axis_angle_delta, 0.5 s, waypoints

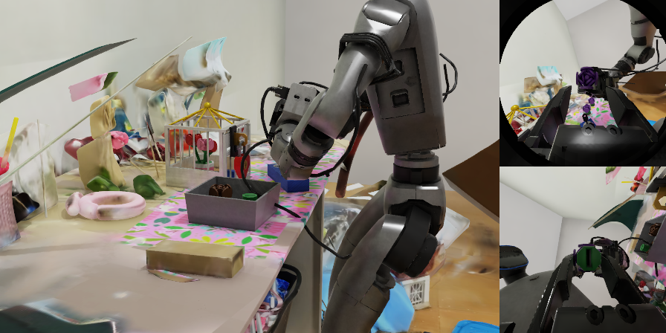R 175 -52 192, 33 83 44, 21 39 -89, 37. L 172 -11 182, 7 -95 32, -94 -16 -29, 52. Camera -66 1226 368, 26 -94 -24, -96 -26 0

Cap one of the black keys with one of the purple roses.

right position: 0.0 0.0 0.0; rotation: 0.88 0.06 0.47 0.1; gripper: 3.0
left position: 0.2 -3.1 1.4; rotation: -0.77 -0.51 -0.39 1.4; gripper: 5.3
